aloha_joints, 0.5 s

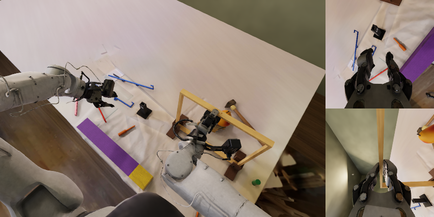R joints 35 -90 -26 -99 118 -26 -81, 533 80 313, 100 7 -5, -5 0 -100, 10. L joints -100 -45 136 -102 33 -34 33, 353 483 182, 52 -39 -76, -80 -54 -28, 33. Camera 177 17 868, 38 33 -86, 66 -75 0
[-1.739, -0.787, 2.381, -1.788, 0.572, -0.596, 0.579, 0.27, 0.611, -1.579, -0.459, -1.729, 2.052, -0.460, -1.416, 0.08]

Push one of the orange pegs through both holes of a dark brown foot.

[-1.746, -0.706, 2.258, -1.758, 1.338, -0.376, 0.834, 0.27, 0.611, -1.580, -0.459, -1.729, 2.052, -0.460, -1.416, 0.00]
